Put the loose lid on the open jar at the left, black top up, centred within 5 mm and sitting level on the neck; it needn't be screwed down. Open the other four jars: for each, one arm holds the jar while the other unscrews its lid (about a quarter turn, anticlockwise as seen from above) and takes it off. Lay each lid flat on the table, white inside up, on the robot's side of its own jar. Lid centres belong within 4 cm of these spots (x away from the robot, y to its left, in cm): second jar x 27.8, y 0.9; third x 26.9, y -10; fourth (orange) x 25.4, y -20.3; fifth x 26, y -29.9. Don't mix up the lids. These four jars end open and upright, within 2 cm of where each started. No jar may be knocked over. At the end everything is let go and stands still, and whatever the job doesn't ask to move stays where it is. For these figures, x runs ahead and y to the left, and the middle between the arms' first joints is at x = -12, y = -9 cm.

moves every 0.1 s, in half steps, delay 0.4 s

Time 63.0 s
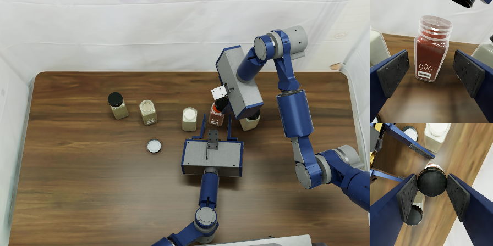C571 R525770357479598499470495595040e570727302 L523787353516537591598481491061e458747235

R511496493495514532490 L500484478488508465500
R511498491494514534490 L500486478488508465500
R509500489493514533490 L502484478488508465500
R507498489493514531490 L500482480487508467500
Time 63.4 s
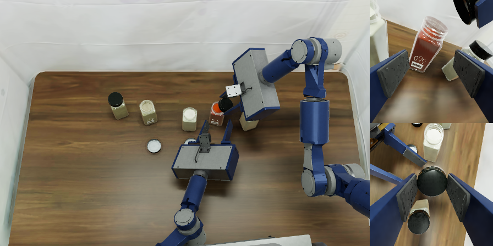C571 R527769356456590497483494598040e575734298 L524784348532539586588454488061e453750226

R509498491495514532490 L500478484488508465500
R507500489495514532490 L502478484488508465500
R505502486493514531490 L499478488487508467500e453512509
R505502486493514531490 L499476490489508467500
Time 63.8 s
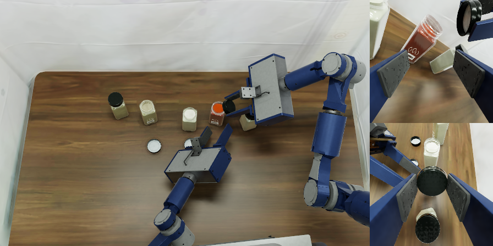C571 R529768354435576499495497600040e577740291 L524781343547537581572432489061e446752222

R503502488493514531490 L499474492490508465500
R501502488495514530490 L499476494489508467500
R501502490496510520490 L498484498492504481500
R499500492496508518490 L498486500494504483500
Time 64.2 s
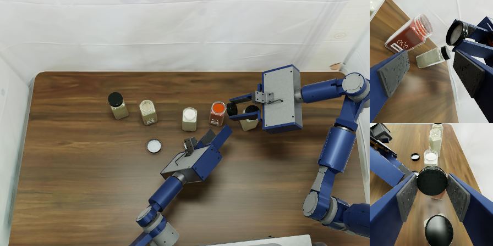C571 R531768352419559504506501600040e577744284 L524775340560529574551414492061e434756225

R499498492496508522490 L500482500492504477500
R499502490496508520490 L498484502492504477500
R499500490496508518490 L500486502494506479500
R499496492496508518490 L500486504494504481500
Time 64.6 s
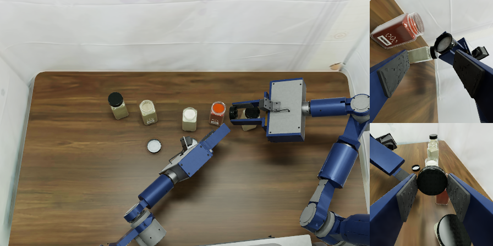C571 R531768350410543510514507599040e575747278 L524771339569521570533406496061e426757228

R499498494496508516490 L500486504494504483500
R499498494499506514490 L500488504495504485500
R500498496499504508490 L498494504497502492500
R499492492497506514490 L502490504495504485500
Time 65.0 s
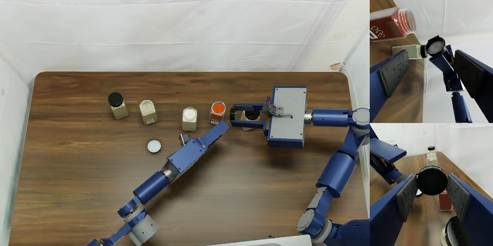C571 R531767349406530515519512597040e573748274 L524767340574512566516401500061e421757232

R496486483496510524490 L503486506493506475500
R496486479496506516490 L501484508496502483500
R496486479 L501484508
R499492490 L502492504
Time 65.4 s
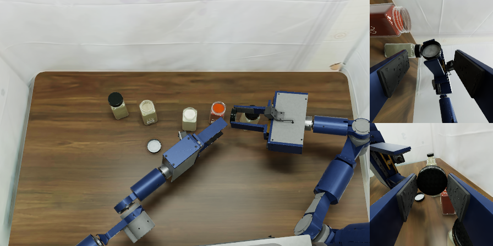C571 R531767348404521519522515596040e571748271 L524765340577507564506400504061e418757235

R500498498
R500500500
hold
L510500505
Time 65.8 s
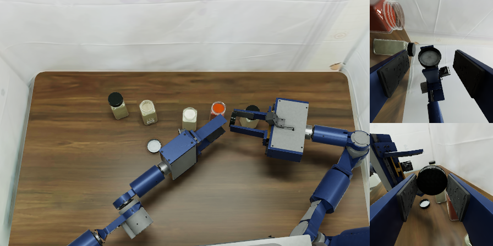C571 R530764344403513522524520595040e569748268 L524763341578502562497400506061e417757238

L519502512
L520500516
L520500516
L517500514
L515498512
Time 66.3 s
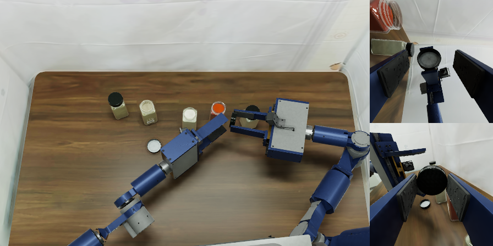C571 R530764344403513521524519595040e569748267 L526762342578502563497400507061e418757239

L508500505500500500460
L502500502500500500460
L500500500500500500461
L500500500500500500461
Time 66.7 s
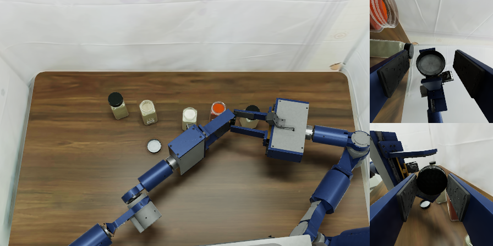C571 R530764344403513521524519595040e569748267 L530763345578502562497400507061e422756241

L500500500500500500461
R500500500500500500522
R500500500500500500522
R508498497500500500515 L492508501503502512490
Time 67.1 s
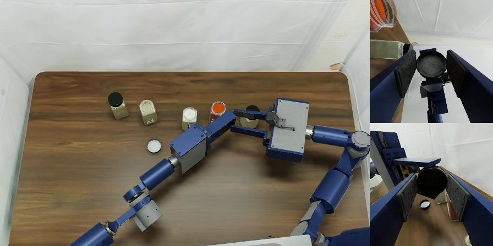C571 R530763344403512522524519595040e569748267 L530763346578502562497400507040e423756242

R517498496 L484514502507502525490
R514498497 L486520501511502531490
R508498499 L494526495513504533490
R508500499 L499526494512504535490
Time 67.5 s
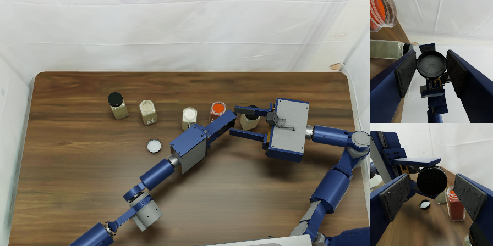C571 R530763344403512521524520595061e569748267 L530763346578503562498400507040e422756242

R508500499 L500526496512504535490
R508500501493506491500 L501526494512504535490
R508502503486512484500 L501526494512502535490
R506502501480514480500 L503526494513502533490e518500500
